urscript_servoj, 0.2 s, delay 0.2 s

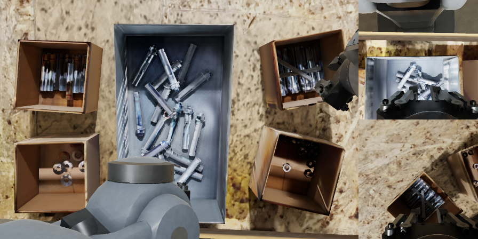R joints -94 -75 39 110 -70 32 26, 409 -217 167, 0 0 -100, -82 57 0, 28. L joints 99 79 -74 -126 -29 -14 42, 242 30 160, -10 -1 -99, 4 100 -2, 22. Camera 394 -1 836, -7 0 -100, -1 -100 0
servoj([-1.6358, -1.3111, 0.6830, 1.9122, -1.2149, 0.5586, 0.4592]) # right
rq_move(186) # right
servoj([1.7277, 1.3820, -1.2947, -2.1947, -0.5135, -0.2399, 0.7357]) # left
rq_move(202) # left

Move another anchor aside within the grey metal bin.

servoj([-1.6338, -1.3097, 0.6827, 1.9150, -1.2143, 0.5613, 0.4593]) # right
rq_move(185) # right
servoj([2.0801, 1.4521, -1.3462, -2.0949, 0.0222, -0.3679, 0.6541]) # left
rq_move(204) # left
